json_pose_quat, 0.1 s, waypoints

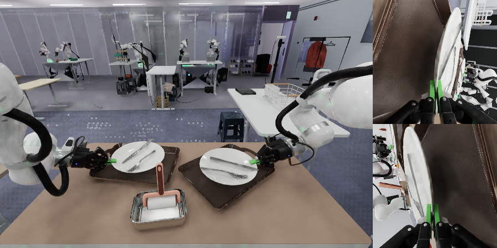R 532 -298 62, -7 91 -41, 3 -41 -91, 6. L 534 357 63, 41 -81 -42, 19 -37 91, 6. Camera -113 -2 573, 90 2 -44, 2 -100 -1
{"right": {"position": [0.532, -0.298, 0.062], "rotation": [0.543, -0.839, -0.032, 0.023], "gripper": 0.006}, "left": {"position": [0.534, 0.357, 0.063], "rotation": [0.526, 0.819, 0.196, 0.122], "gripper": 0.006}}

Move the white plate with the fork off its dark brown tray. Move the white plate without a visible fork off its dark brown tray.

{"right": {"position": [0.533, -0.296, 0.068], "rotation": [0.554, -0.832, -0.033, 0.023], "gripper": 0.000}, "left": {"position": [0.535, 0.356, 0.068], "rotation": [0.538, 0.811, 0.194, 0.125], "gripper": 0.000}}
